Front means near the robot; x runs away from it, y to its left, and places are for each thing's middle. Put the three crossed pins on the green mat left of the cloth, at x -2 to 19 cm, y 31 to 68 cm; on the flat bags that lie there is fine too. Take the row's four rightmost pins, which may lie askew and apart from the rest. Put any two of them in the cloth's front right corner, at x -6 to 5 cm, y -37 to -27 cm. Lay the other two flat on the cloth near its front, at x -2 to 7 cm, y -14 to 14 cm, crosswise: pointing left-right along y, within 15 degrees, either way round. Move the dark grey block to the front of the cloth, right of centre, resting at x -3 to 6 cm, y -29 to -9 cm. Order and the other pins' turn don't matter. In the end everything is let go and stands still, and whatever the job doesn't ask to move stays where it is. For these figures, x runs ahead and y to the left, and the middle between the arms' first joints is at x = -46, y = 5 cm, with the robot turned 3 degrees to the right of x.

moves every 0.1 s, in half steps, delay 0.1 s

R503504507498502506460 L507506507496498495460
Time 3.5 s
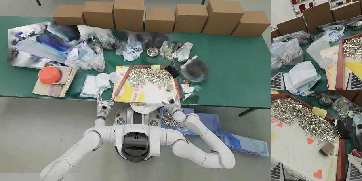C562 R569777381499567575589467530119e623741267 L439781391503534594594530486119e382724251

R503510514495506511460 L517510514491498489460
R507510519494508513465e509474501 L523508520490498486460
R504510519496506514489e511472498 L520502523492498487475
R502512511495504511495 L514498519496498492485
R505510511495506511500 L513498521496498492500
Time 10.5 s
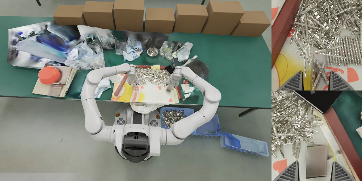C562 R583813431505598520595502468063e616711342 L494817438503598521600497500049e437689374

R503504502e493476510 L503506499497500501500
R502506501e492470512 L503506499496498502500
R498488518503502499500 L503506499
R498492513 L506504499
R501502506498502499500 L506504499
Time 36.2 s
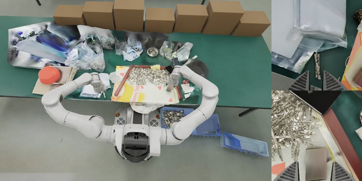C562 R584814432507598519594500466063e613706346 L422808410495598519596499528023e383682335

R503558502e493524507
R506572499e493530507
R504546493e495518504
R502516494
R501504498
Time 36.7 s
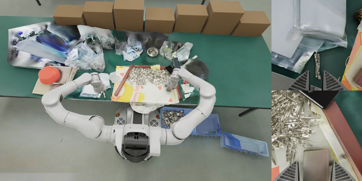C562 R584823432507598519594500466063e612709347 L422808410495598519596499528023e383682335

R501504498
R501504498
R501504498
R501504498
R503504499
R503504499
R503502499
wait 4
R501500498500500500495
R501500498500500500495
R498500499500500500492
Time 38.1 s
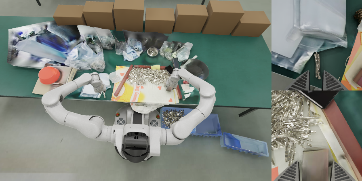C562 R585824432507598519594500466058e612710347 L422808410495598519596499528023e383682335

R498500499500500500492
R498500499500500500492
R500500500500500500492
R500500500500500500492
R500500500500500500495
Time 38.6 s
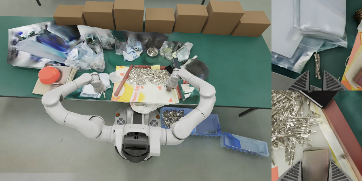C562 R585824432507598519594500466050e612709347 L422808410495598519596499528023e383682335

R500498500500500500495
R500488500500500500506
R500480500
R498462496
R497450491
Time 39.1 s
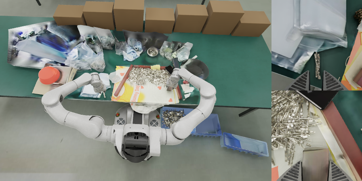C562 R585821432507598519594499466050e613708346 L422808410495598519596499528023e383682335

R496464495
R497484501e501480498
R496494499e499484502
R493488507
R494490506
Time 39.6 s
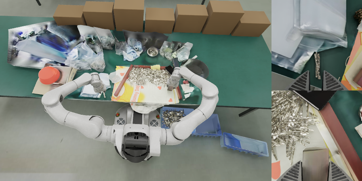C562 R585817430508598519594499466050e614705345 L422808410495598519596499528023e383682335

R495494504
R495496504
R496496502
R496496502
R496496502
R496496502
R496496502
R498496503
R498496503
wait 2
R489502495e501500498
R462514474501492498500e503502495
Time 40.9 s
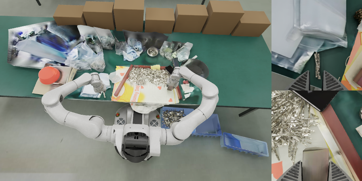C562 R584817431507598519594500466050e614705345 L422808410495598519596499528023e383682335

R430526446499484497500e506504492
R412530427499480497500e506504492
R405526419500480500500e507506490
R416518424499484502500e506506492
R446512447499490502500e504504493
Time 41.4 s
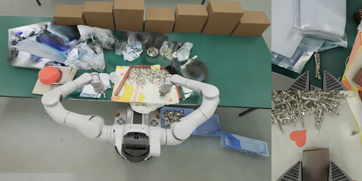C562 R562822414504598520598500480050e615705343 L422808410495598519596499528023e383682335

R480506477e503502495
R500504493
R506502499
R504502498
R504502498
R503502499
R503502499
R503502499
R503502499
R503502499
R503502499
hold
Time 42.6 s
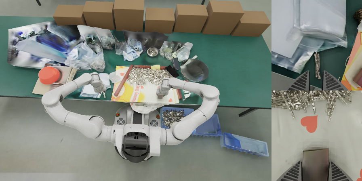C562 R560823411503598520598500482050e616706343 L422808410495598519596499528023e383682335

hold
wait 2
R500496500500500500514
R500492500500500500513
R500458500500500500508
R500424500e503436492
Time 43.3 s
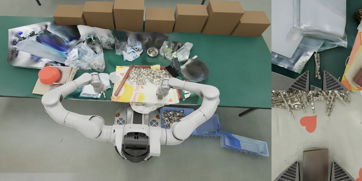C562 R560822411504598519598499482061e616705343 L422808410495598519596499528023e383682335

R497442505e501444496
R496468514
R496492499
R496498495
R496500495
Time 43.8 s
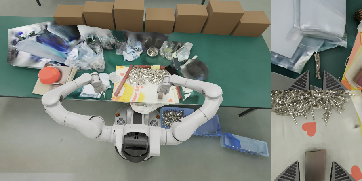C562 R560813412504598520598499482061e616698342 L422808410495598519596499528023e383682335

R496500495
R496500495
R496500495
R496500495
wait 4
R500502507503498499500e499500502
R496504531504496501500e488500514
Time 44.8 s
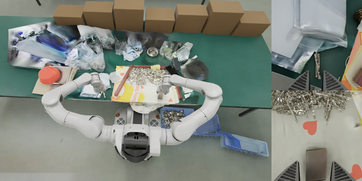C562 R560813411504598520598500483061e614698344 L422808410495598519596499528023e383682335

R490506565507492500500e473502533
R480512590508488498500e458504549
R463514605510482499500e443510560
R447514611510480499500e433516564
R430514607509478501500e424522563
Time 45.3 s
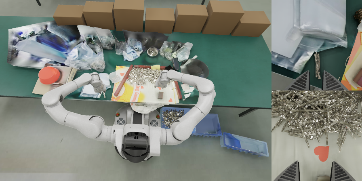C562 R553815434500596528600502494061e604699353 L422808410495598519596499528023e383682335

R416516597508478503500e419526559
R407516582507478504500e419528552
R404514564506480506500e424530541
R410512545503482507500e434530530
R427510530501486506500e447524522
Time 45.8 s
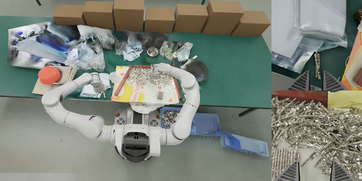C562 R531817454490594532599507511061e588705365 L422808410495598519596499528023e383682335

R454508515501492503500e468516512
R479504506e488508504
R493502503
hold
hold
